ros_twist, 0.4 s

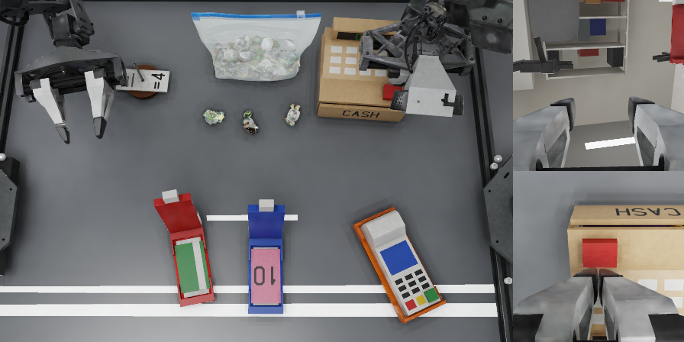R 198 -231 106, 0 0 -100, 7 100 0, 0. L 104 244 131, -97 -19 -16, 20 -98 -1, 39. Camera -158 -16 826, 28 1 -96, 0 -100 -1

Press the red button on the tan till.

right_twist: {linear: {x: 0.003, y: 0.003, z: -0.071}, angular: {x: -0.02, y: 0.00, z: -0.03}}
right_gripper: {position: 0.000}
left_twist: {linear: {x: 0.000, y: 0.000, z: 0.000}, angular: {x: 0.00, y: 0.00, z: 0.00}}
left_gripper: {position: 0.040}
